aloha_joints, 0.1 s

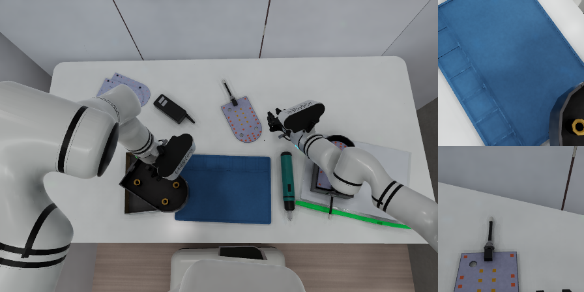R joints 36 93 -145 -73 9 21 59, 488 -133 72, 67 32 -67, 43 -90 0, 20. L joints -112 -94 64 -77 130 41 -29, 310 154 100, -8 -14 -99, -86 51 0, 3. Camera 157 -2 852, 28 4 -96, 2 -100 -3
[-1.952, -1.636, 1.116, -1.337, 2.275, 0.719, -0.501, 0.05, 0.623, 1.620, -2.527, -1.278, 0.160, 0.366, 1.034, 0.32]

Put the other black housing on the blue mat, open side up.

[-2.009, -1.691, 1.091, -1.344, 2.218, 0.700, -0.618, 0.00, 0.623, 1.620, -2.527, -1.278, 0.160, 0.366, 1.034, 0.33]
